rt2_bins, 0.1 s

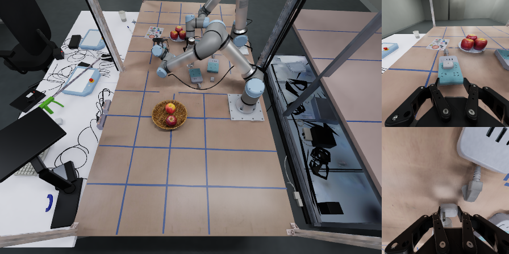R 419 -159 21, -7 37 -93, -99 -17 1, 46. L 690 -167 77, 6 -81 -58, -100 -8 0, 68. Camera 445 1128 1024, -3 -49 -87, -100 -1 4

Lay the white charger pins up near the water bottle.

0 128 128 128 128 128 128 237 128 128 128 128 128 128 57
